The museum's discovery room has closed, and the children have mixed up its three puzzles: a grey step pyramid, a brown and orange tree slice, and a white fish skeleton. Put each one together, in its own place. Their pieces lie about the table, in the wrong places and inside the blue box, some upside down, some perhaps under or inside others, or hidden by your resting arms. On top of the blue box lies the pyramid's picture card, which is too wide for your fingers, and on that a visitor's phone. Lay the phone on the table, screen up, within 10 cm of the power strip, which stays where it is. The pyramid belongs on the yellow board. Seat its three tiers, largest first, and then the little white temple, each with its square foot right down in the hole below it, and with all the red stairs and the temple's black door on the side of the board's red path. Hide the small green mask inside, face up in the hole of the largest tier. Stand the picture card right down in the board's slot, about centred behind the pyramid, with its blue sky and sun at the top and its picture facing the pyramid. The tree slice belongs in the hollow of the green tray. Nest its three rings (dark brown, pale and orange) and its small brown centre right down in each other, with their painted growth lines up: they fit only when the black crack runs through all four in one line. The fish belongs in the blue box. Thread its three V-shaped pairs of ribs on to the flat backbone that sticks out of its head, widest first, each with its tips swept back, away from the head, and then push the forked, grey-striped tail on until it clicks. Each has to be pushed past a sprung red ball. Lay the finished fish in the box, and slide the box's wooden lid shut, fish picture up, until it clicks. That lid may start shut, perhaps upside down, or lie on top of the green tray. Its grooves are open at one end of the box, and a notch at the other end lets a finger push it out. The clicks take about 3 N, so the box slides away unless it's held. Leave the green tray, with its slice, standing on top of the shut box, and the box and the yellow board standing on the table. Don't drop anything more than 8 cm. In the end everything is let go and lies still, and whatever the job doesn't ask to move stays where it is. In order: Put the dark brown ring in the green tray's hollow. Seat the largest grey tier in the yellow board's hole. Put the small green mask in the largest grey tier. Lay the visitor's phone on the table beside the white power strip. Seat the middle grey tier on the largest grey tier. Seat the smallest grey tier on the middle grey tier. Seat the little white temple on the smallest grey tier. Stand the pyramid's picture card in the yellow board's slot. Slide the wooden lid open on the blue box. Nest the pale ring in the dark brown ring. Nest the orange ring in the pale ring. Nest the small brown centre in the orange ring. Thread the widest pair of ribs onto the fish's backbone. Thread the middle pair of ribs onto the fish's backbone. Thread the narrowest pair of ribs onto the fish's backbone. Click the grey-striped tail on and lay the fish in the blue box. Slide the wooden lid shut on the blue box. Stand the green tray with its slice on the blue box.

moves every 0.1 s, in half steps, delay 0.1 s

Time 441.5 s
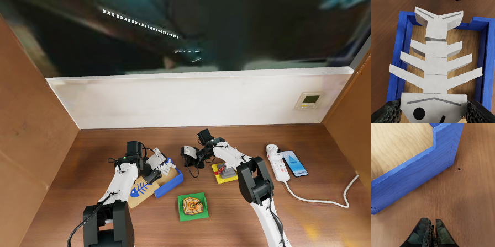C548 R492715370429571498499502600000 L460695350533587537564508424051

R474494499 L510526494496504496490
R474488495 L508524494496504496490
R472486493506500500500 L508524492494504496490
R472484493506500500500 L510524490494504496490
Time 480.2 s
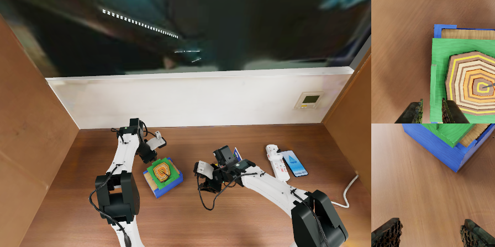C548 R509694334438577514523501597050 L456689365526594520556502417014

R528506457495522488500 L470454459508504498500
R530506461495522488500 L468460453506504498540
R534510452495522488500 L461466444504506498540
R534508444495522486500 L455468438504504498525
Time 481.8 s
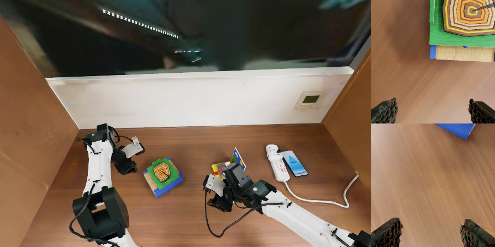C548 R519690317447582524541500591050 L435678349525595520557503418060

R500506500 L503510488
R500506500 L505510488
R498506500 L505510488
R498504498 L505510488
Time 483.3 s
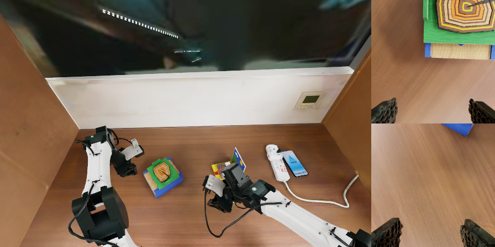C548 R520691317449583523542500591050 L435680347527594519557500418060

hold
hold
hold
hold
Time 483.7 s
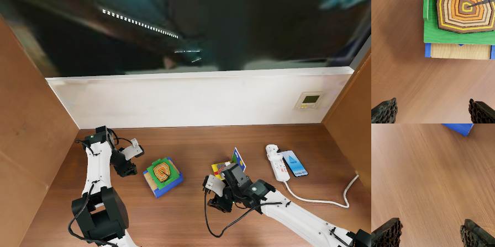C548 R520691317449583523542500591050 L435679347527594519557501418060

hold
hold
hold
hold
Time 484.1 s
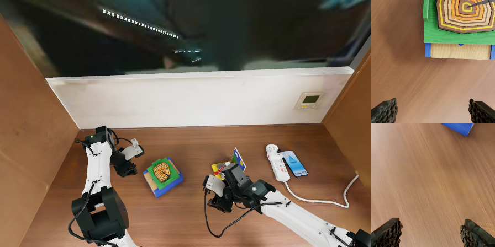C548 R520691317449583523542500591050 L435679347527594519557501418060

hold
hold
hold
hold
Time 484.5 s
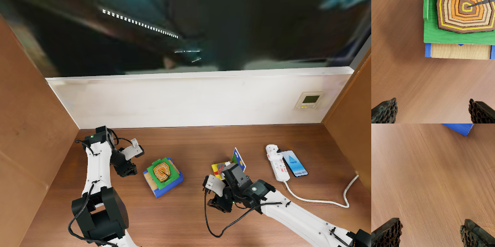C548 R520691317449583523542500591050 L435679347527594519557501418060

done
